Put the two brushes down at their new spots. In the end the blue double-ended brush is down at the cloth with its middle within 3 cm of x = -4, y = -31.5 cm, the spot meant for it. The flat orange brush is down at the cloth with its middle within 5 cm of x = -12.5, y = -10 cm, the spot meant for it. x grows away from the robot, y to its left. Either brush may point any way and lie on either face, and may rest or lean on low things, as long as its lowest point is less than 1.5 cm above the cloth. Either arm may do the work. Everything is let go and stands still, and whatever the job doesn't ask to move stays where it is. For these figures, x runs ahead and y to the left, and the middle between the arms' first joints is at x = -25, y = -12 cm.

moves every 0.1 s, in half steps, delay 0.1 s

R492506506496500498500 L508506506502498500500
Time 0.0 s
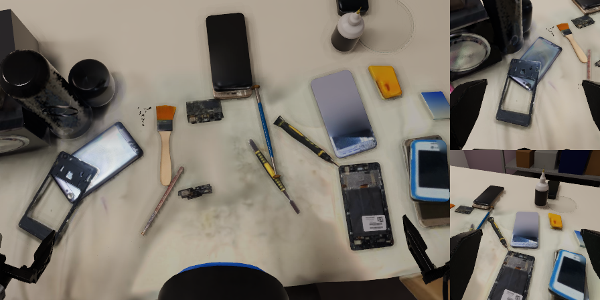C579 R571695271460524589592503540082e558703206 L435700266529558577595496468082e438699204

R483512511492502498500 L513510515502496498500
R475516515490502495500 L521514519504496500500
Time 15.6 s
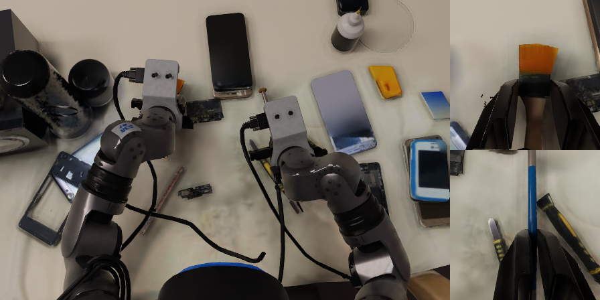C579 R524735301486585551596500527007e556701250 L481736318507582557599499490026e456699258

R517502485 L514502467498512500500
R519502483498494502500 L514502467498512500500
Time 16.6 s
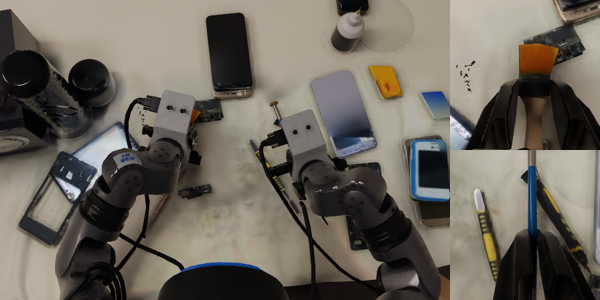C579 R530734296481585550593500536007e565699245 L487735305516582555596499473026e453704252

R517502487498496500500 L512504469498510502500
R519502489 L512506469498510502500
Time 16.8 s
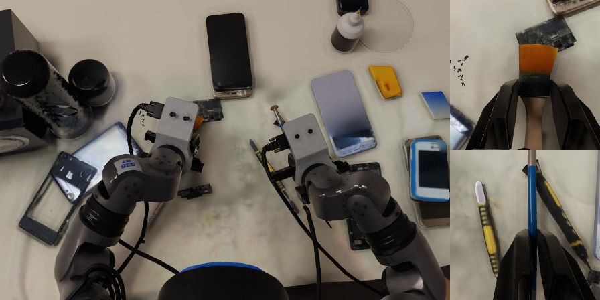C579 R531734295480585549593501537007e566698244 L488735303518581555595499470026e453704250

R519504487498496500500 L512506467498510502500
R523504485 L514508461498512500500
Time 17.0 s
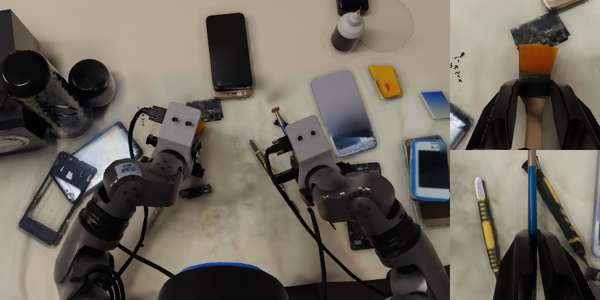C579 R531734293478585548592502539007e568698243 L489735301519581555595499468026e452705249

R523502485500496498500 L514508461498514500500
R523502487 L514508463498514502500
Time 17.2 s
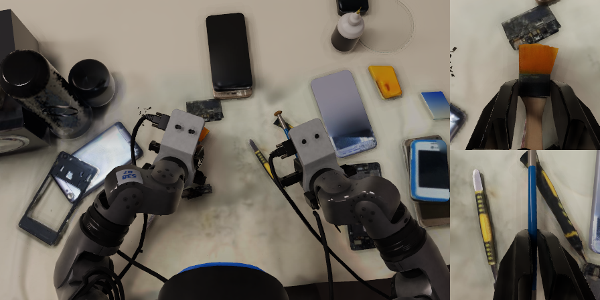C579 R533735292478585548591502540007e569697242 L490735298522581554593499464026e452706248

R523500487500496498500 L516506461498514502500
R519502489 L512508465496510502500
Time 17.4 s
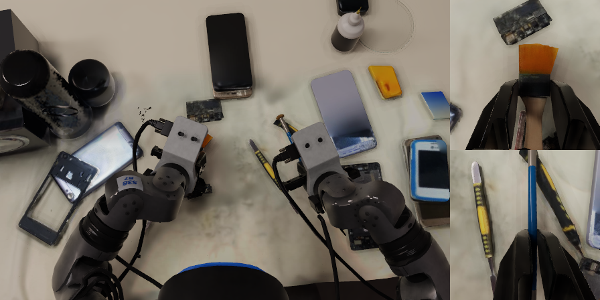C579 R534735291477585547591501542007e571696240 L491735295523581554592500461026e452706247

R519502489500498500500 L514508465496510500500
R521502489500498500500 L514508463496512500500
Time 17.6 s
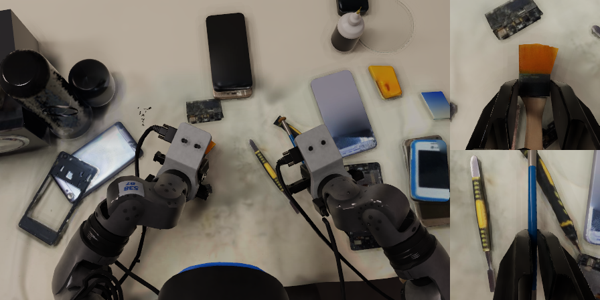C579 R535735290476585547590502543007e572695239 L492735293525581553591499459026e452707246

R525500489500498498500 L516508459498514502500
R523500487500496498500 L514508459498514502500
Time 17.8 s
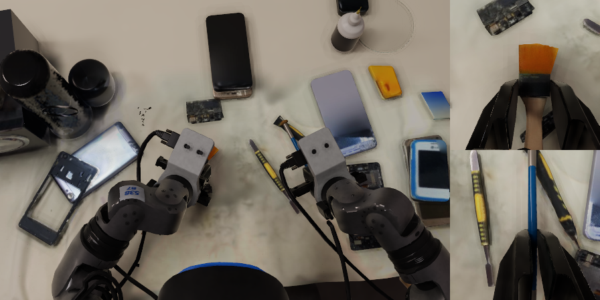C579 R536735289475585546589502545007e573695238 L493735291527581552589499455026e451707245

R523500487 L514508459498514502500
R523502487500498498500 L516508459496514502500
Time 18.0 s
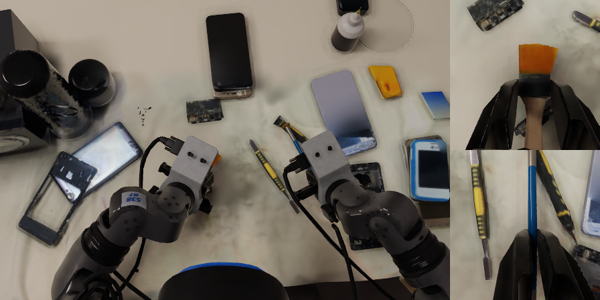C579 R538735288474585546589502547007e574694237 L494735288529581551588500452026e451708244

R521500491 L512508465496510502500
R523500491500498498500 L512510465496510502500e491500489
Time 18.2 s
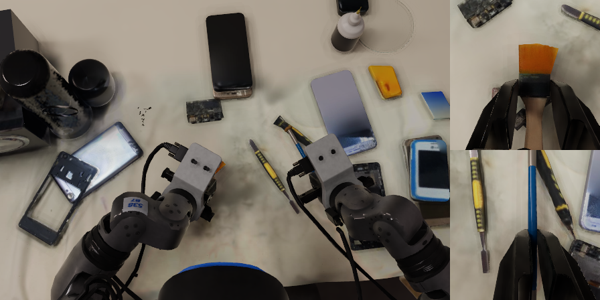C579 R539734287474585546588502548007e575693235 L495735286530581551586500449026e451708243

R523500489500496498500 L514510461496512500500e489500489
R525502487 L516508457496512500500
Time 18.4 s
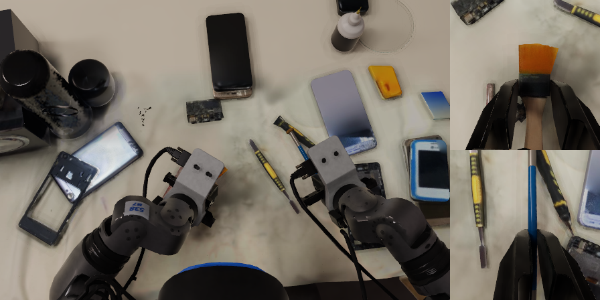C579 R540734286473585545587502549007e577691234 L496735283530581550585501447026e450708242

R523502487502498500500 L520508457496514498500
R523500489502498500500 L516508457496514500500
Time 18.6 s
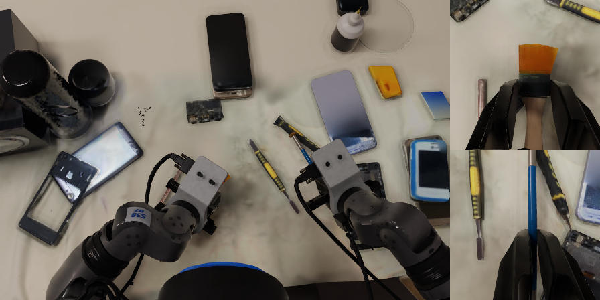C579 R541735284472585544586502550007e578690232 L498735280533581549583500444026e450708241

R525498491502496498500 L516508459496512500500
R520498493 L512508463496510502500
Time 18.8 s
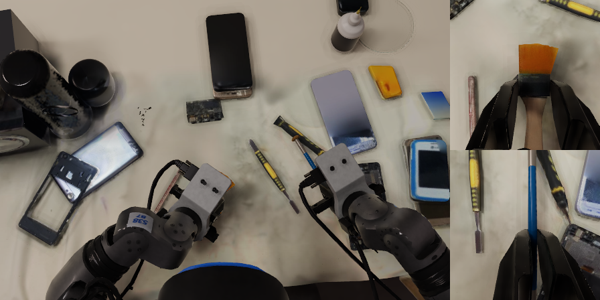C579 R542734283471585544585502552007e579688231 L499735278535581547581500441026e450708241

R523500491500498498500 L514508463496512502500
R523500489500498498500 L514510459496512502500
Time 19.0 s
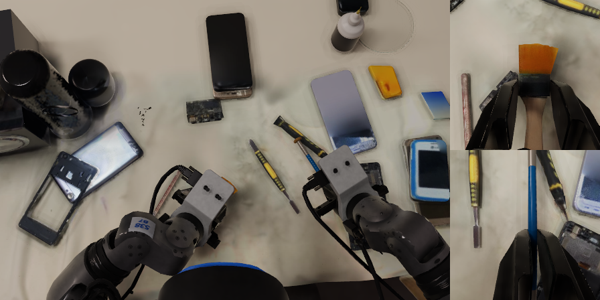C579 R543734282470585544585503553007e580687230 L500735276536581547579500439026e450709240

R527500487500496496500 L516510455496514500500
R523500489 L516508455496514500500e494500492
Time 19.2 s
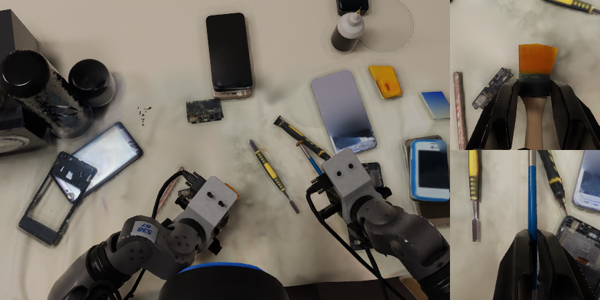C579 R544734281469585543584502555007e581686228 L501735272538581545577499436026e450709239

R525500489500496498500 L514506459498514502500e494498496
R525500489 L516508459496512502500
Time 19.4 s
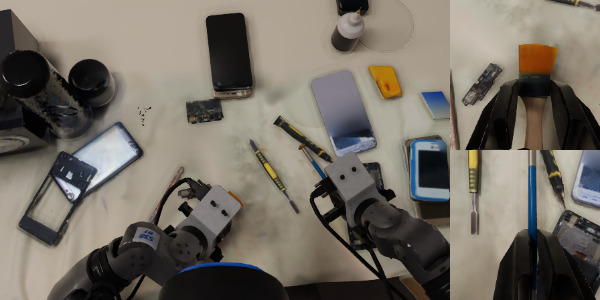C579 R545734280468585543583503556007e582684227 L502735270539581544574500433026e449709239

R525500491502498496500 L514508463496510500500
R525506489502496496500 L514514463496512500500
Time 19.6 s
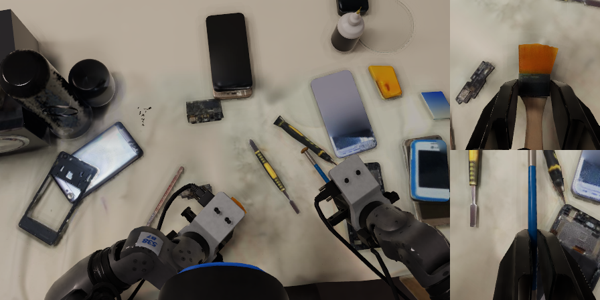C579 R547734279468585542582503557007e582683225 L504735268540581543572500431026e449709238

R527514485502494496500 L512520463496514500500
R529516488 L510522466498514502500
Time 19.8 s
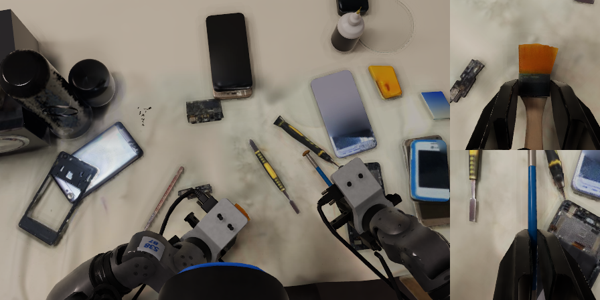C579 R548735277467585542581503559007e583681224 L504736265542581541570500428026e449709237

R524520493 L507524474498510502500
R520522495 L505526480
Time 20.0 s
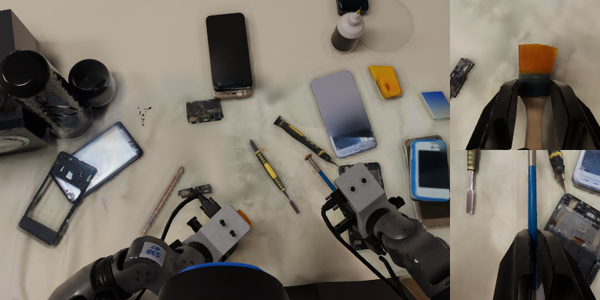C579 R549736277466584543580502560007e583681223 L505737264543581540567500426026e449710236

R518524495 L503526484
R516522493 L501524486
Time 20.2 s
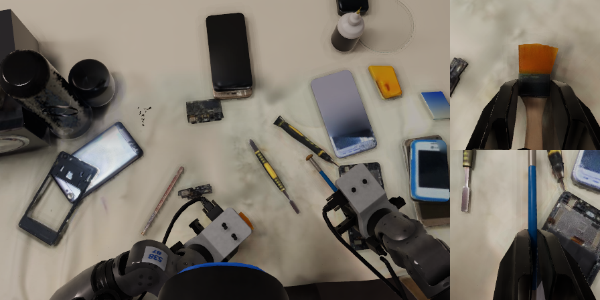C579 R549738277466584543580501560007e583681222 L506739263544581539567501425026e449710235

R516520493 L501522486
R514516493 L501520486
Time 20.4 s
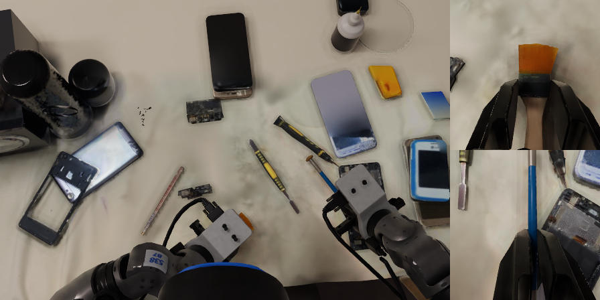C579 R550739277466584543580501560007e583682222 L506740263544581540566501425026e449710235

R514512493 L501516486
R514510493 L499514488
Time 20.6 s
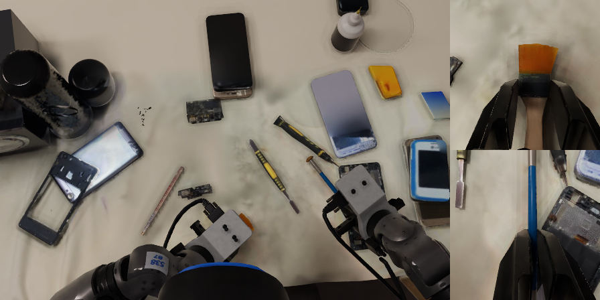C579 R550739277467584543580501560007e582682222 L506741263544581540567501425026e449710235

R514508493496502498514 L499512486494500500514
R514508493496502498510 L499510486494500500510
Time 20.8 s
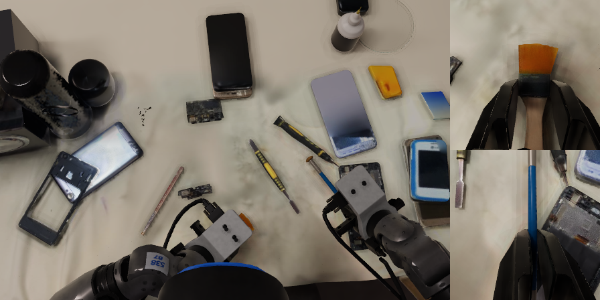C579 R550740277466584543580501560010e582682222 L506741263544581540567501425030e448710235

R514508493496502496505 L501510486494500502505
R514508495 L501508486
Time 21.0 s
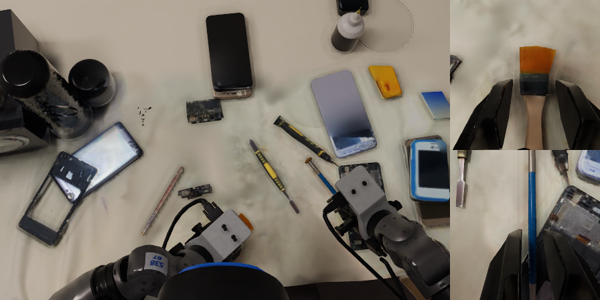C579 R550740277466584542580502560017e582682222 L506741263544581539567500425036e448710234

R512506497 L499508490
R508504496 L498504492
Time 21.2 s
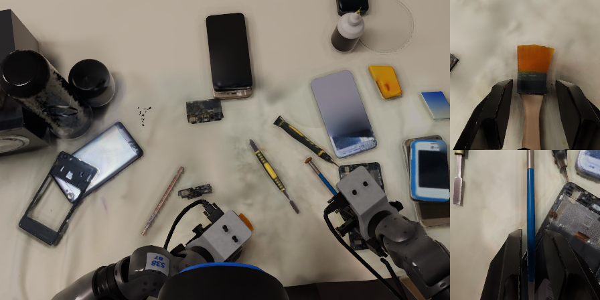C579 R551740276467585542580501560016e582682222 L506742262543581539567500426036e449710234

R502490498502502502500 L502492496500500498500
R500476502506500504500 L504478500504500494500
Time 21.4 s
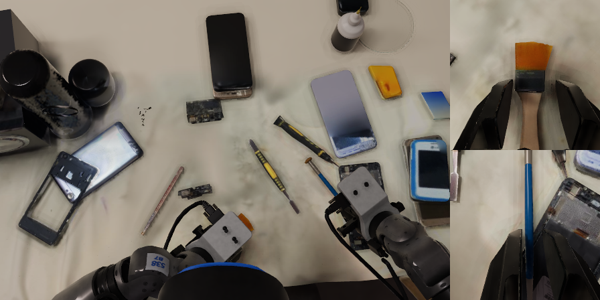C579 R552741276468585541581501559016e583681221 L506742262543582538567499425036e449710234

R494464508510500507500 L506466504506500492500e494494508
R489470511510498507500 L506472504506500492500
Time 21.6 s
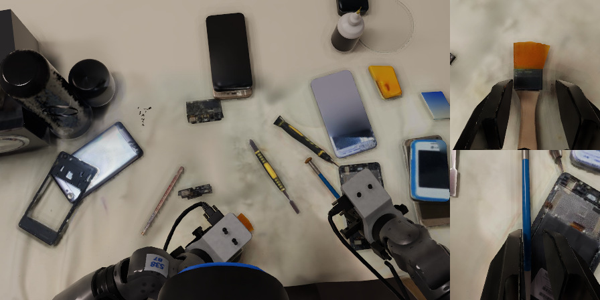C579 R552738276468584544581500559016e583680220 L506740262545581539566499425036e448710234

R487470511508500506522 L506472506506498492522
R489468511508500506522 L508468506506498492522
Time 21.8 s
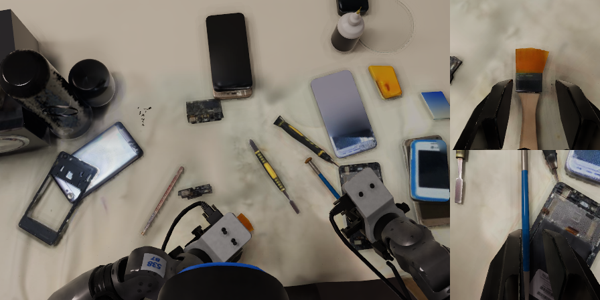C579 R551736277466583545581500559026e583679220 L506738262546579540567500425046e448709235

R489464509508500508512 L510464509507500490511
R489464511510500509500 L509462511507500490500
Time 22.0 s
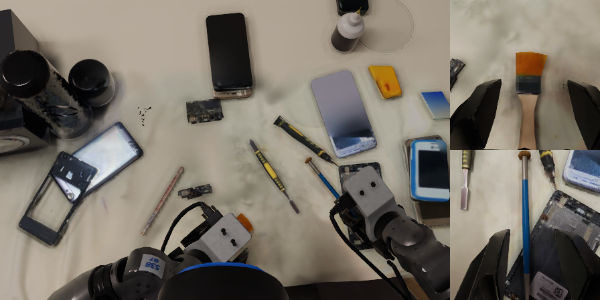C579 R551734277465581546581501559037e584678219 L507735262548578541567499425057e448709235

R487460513510498509500 L509462511508500492500
R489468509508498506500 L506470508506500494500
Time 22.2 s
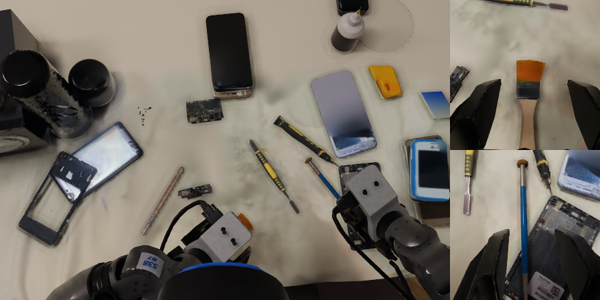C579 R551731278464579549581501559037e584677219 L508732263549576543567499426057e449709236

R492480506504498504500 L504482504
R494490504 L500492504
